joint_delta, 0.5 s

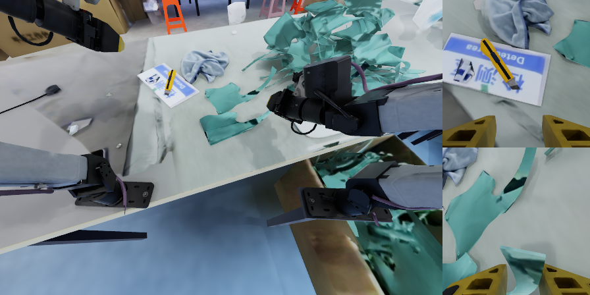R joints 34 68 20 12 8 41, 283 -150 84, 75 32 -57, 2 -88 -48, 22. L joints 13 73 69 -48 31 33, 333 303 242, 63 -37 -68, -50 -86 0, 33. Camera -87 1 415, 52 4 -85, 4 -100 -2

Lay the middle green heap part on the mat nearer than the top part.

R504496489507517505478 L500500500500501500501
